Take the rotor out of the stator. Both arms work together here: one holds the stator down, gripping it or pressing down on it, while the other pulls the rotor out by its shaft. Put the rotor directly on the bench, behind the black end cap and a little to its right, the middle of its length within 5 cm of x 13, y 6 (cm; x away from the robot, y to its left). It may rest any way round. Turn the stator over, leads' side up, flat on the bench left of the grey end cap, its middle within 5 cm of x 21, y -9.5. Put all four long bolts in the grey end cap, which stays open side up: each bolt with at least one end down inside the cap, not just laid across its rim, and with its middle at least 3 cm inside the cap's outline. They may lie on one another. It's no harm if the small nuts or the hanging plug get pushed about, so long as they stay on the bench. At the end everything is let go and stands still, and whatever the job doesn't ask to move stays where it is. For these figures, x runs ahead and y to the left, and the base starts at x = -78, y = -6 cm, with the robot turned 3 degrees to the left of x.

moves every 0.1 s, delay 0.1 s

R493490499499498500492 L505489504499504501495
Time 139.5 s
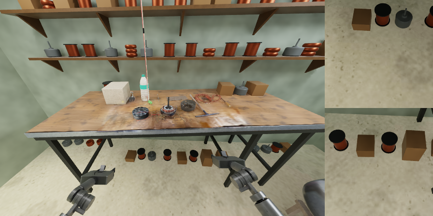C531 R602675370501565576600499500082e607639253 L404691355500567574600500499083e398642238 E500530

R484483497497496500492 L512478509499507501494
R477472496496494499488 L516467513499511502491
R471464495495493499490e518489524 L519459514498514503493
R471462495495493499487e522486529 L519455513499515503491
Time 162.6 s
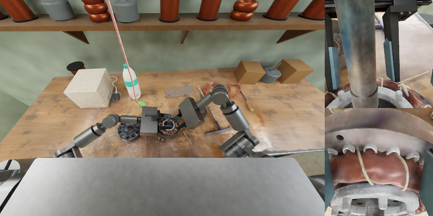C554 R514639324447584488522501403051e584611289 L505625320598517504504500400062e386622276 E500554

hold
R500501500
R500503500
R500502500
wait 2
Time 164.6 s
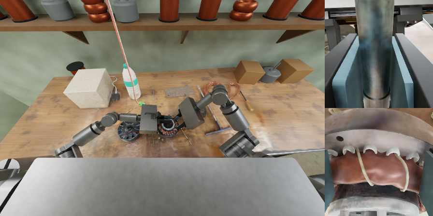C554 R514639324447584488523501403051e584611289 L504621322598518505505500400013e386621278 E500554

L500466501e507496507
L500459500e509495509
L500454500
L490456508503497506490
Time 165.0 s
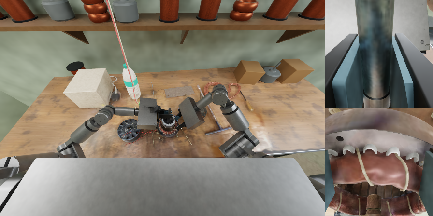C554 R514639324447584488523501403051e584611289 L504606322598519505505500400013e388618282 E500554

L480461515505494514490
L487476510504496508490
L498491502
hold
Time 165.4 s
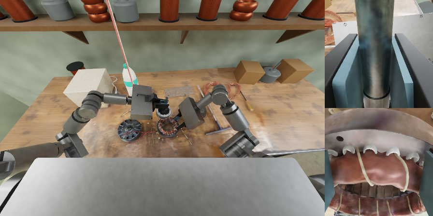C554 R514639324447584488523501403051e584611289 L499594325595530511510505401013e388611291 E500554

hold
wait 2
L500502501501499502490e503500500
L501511504503499506490e508501500
L501522507505499511490e514501501
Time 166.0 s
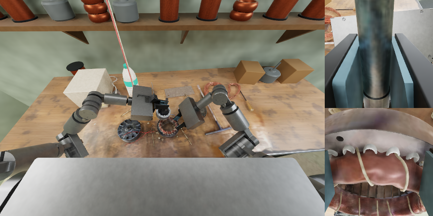C554 R514639324447584488523501403051e584611289 L499596326594533512510506401013e389611291 E500554

L499530510508498516490e519502501
L495533514510497520490e524501500
L491532517510495521490e527501500
L487529518509494521490e527500499
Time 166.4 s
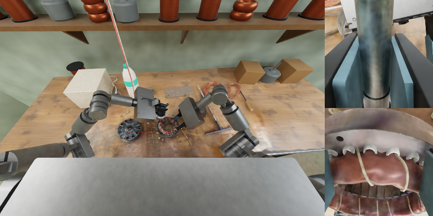C554 R514639324447584488523501403051e584611289 L497609331581555521511521403013e398612291 E500554

L483524517508494521490e527499500
L481517515507494520490e526498500
L482511511505494517490e522497499
L485506508504496512490e516498499
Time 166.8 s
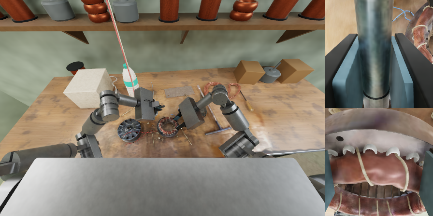C554 R514639324447584488523501403051e584611289 L488620338557574535512535407013e408611291 E500554

L491503505503498506490e509499499
L498500501e503499500
hold
hold
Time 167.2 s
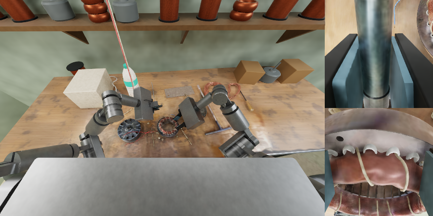C554 R514639324447584488523501403051e584611289 L485621340550578539512538408013e412611291 E500554

hold
hold
L500506501
L500512501
L499514500
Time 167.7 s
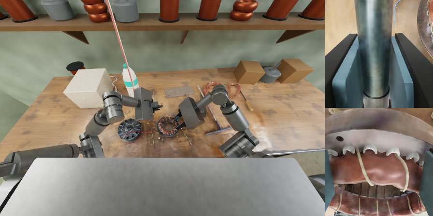C554 R514639324447584488523501403051e584611289 L485622340550577539512539409013e412612290 E500554

L499513499
L499513499
L500514500499500501490
L500514500
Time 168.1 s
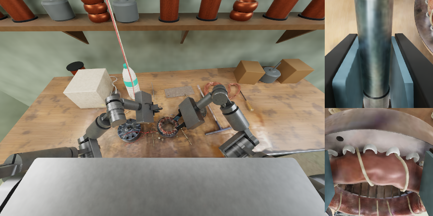C554 R514639324447584488523501403051e584611289 L485628340549578539512538408013e410615287 E500554

L499513500
L499514500
L500514500
L500510499
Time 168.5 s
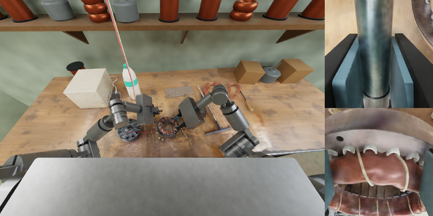C554 R514639324447584488523501403051e584611289 L485634340549578539512538408013e408617285 E500554

L499507499
L499504500
L500503500e505503495
L500501500500500501514e505502495
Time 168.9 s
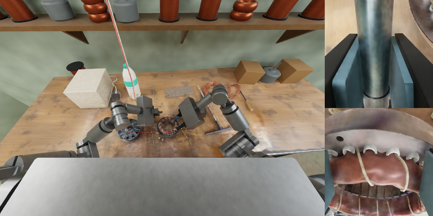C554 R514639324447584488523501403051e584611289 L485637340549578539511538408013e408618284 E500554

L500501499500500500507
hold
hold
hold
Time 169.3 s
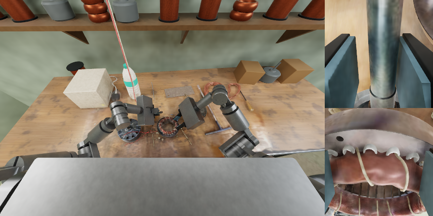C554 R514639324447584488523501403051e584611289 L485636341549577540511539409021e409618283 E500554

hold
hold
L500500500500500500514
L500500500500500500514
L500499500500500500506
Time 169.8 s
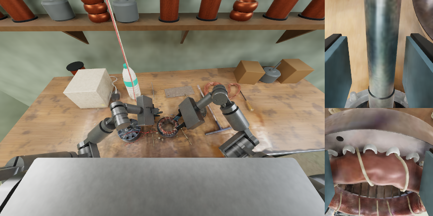C554 R514639324447584488523501403051e584611289 L485636341549577540511539409031e409618283 E500554

hold
hold
hold
L495491496500500500528
L491483492500500500528
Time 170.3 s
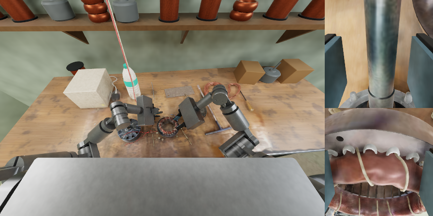C554 R514639324447584488523501403051e584611289 L485635340549578539511539409042e409618283 E500554

L489472491493496498513
L487463489486493497500
L491458492485493496500
L494456496485492495500
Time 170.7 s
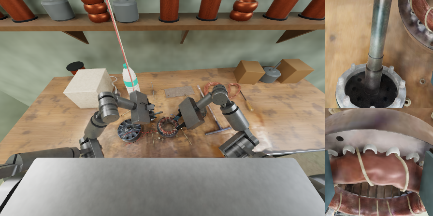C554 R514639324447584488523501403051e584611289 L479623336549582531519525405062e412613288 E500554

L499473499493495497500e501479520
L500493501e490492511
L498500501
hold
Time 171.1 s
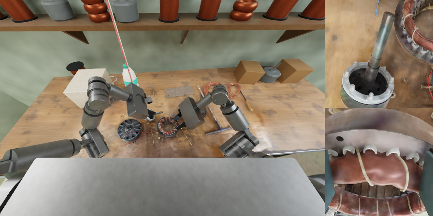C554 R514639324447584488523501403051e584611289 L479614335550582526525515404062e414607295 E500554

hold
R501494500
R501487500
R499491497503495496500
R498496494505489492500
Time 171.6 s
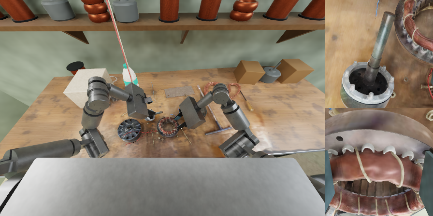C554 R515637323449585488523501403051e584610291 L479614335550582526525515404062e414607295 E500554

R497498493505487491500e498483516
R497498494506487491500e499482516
R499498494506488491500
R498497494506488491500
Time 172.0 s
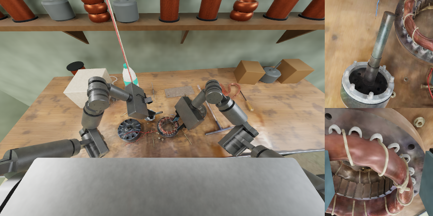C554 R514636320463592487542504409051e581603296 L479614335550582526525515404062e414607295 E500554

R498498493506487491500
R498498493506488491500
R498498493506488491500e491484510
R497498493506487492500e491483510
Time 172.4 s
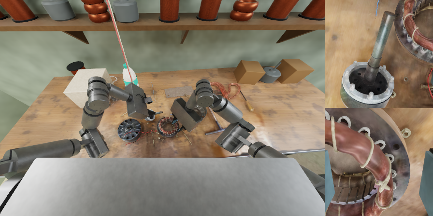C554 R513636317479597490559505419051e576598300 L479614335550582526525515404062e414607295 E500554

R499498495506487491500
R498498494506488491500
R497498493506488491500
R498498493505487491500
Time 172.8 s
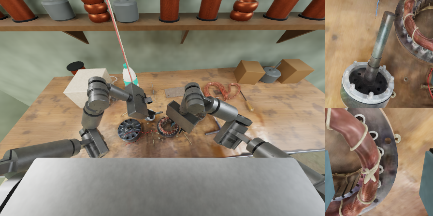C554 R513635314494600496574502432051e571592302 L479614335550582526525515404062e414607295 E500554

R498504496503493495500
R499511499
R500514500
R500514499
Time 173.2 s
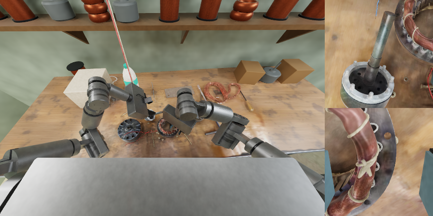C554 R512637313500600501580500439051e567591302 L479614335550582526525515404062e414607295 E500554

R500513499
R501510500
R501510500
R500513500
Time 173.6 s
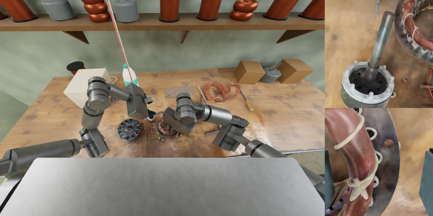C554 R512642313500600501580500439051e568594300 L479614335550582526525515404062e414607295 E500554

R500514500
R500514499e505502500
R500509499e504499502
R501502501500500500460
